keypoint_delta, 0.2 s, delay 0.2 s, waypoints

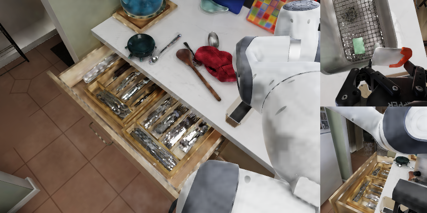R 384 626 353, 25 95 -19, -83 11 -54, 79. Camera 952, -1 87 49, 100 2 0

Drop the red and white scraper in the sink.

R536533504481496465550488505
